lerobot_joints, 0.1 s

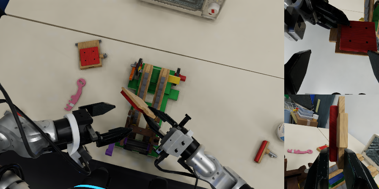R joints -60 -85 72 -34 56 -28 -3, 264 -29 199, 49 87 1, 83 -47 31, 15. L joints -61 80 -8 -36 16 -39 -43, 227 30 255, 48 -77 -41, 55 63 -54, 78. Camera 143 -40 808, 25 6 -97, 23 -97 0
{"right_j1.pos": -60.2, "right_j2.pos": -85.4, "right_j3.pos": 72.2, "right_j4.pos": -33.8, "right_j5.pos": 56.0, "right_j6.pos": -27.6, "right_j7.pos": -2.5, "right_grip.pos": 18, "left_j1.pos": -60.7, "left_j2.pos": 79.7, "left_j3.pos": -8.5, "left_j4.pos": -35.8, "left_j5.pos": 15.9, "left_j6.pos": -39.1, "left_j7.pos": -43.5, "left_grip.pos": 96}

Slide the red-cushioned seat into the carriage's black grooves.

{"right_j1.pos": -68.1, "right_j2.pos": -76.5, "right_j3.pos": 68.5, "right_j4.pos": -33.6, "right_j5.pos": 68.2, "right_j6.pos": -17.3, "right_j7.pos": -13.0, "right_grip.pos": 0, "left_j1.pos": -58.5, "left_j2.pos": 77.9, "left_j3.pos": -1.9, "left_j4.pos": -35.6, "left_j5.pos": 20.8, "left_j6.pos": -33.5, "left_j7.pos": -40.5, "left_grip.pos": 97}
